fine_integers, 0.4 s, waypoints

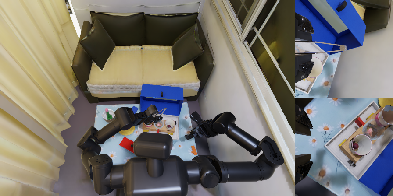R 314 -278 199, 23 31 -92, 61 -79 -11, 39. L 450 -71 257, 45 -65 -62, -87 -48 -14, 26. Camera -143 45 1392, 54 -3 -84, -5 -100 1
31404,-27818,19924,-27308,-9009,-4661,3862,45049,-7073,25668,21546,-13767,11517,2647

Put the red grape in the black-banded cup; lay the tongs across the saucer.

30437,-31735,13153,-30047,-5678,278,4000,46555,1847,22820,22674,-17798,6569,2446
